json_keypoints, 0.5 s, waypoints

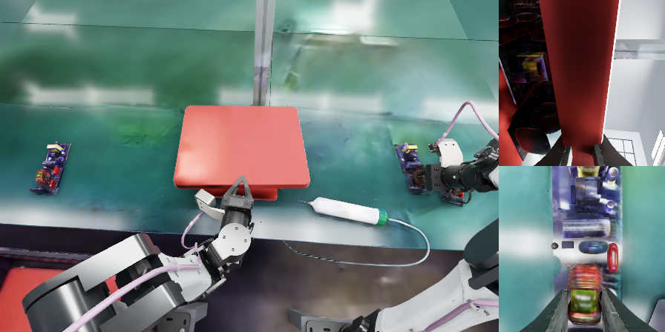R 401 -478 46, 40 6 -91, 9 -100 -3, 22. L 321 30 127, 99 -9 -14, 14 -3 99, 10. Camera 91 0 696, 44 2 -90, 5 -100 0
{"right": {"points": [353.2, -485.0, 155.5, 399.4, -456.7, 46.3, 403.2, -499.0, 45.2]}, "left": {"points": [202.7, 40.9, 144.7, 323.1, 29.7, 142.4, 318.8, 30.5, 112.3]}}

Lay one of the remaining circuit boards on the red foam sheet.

{"right": {"points": [354.4, -482.4, 189.9, 401.1, -463.3, 80.2, 403.6, -491.1, 80.0]}, "left": {"points": [201.7, 42.6, 118.7, 324.9, 30.9, 136.2, 315.1, 32.9, 67.2]}}
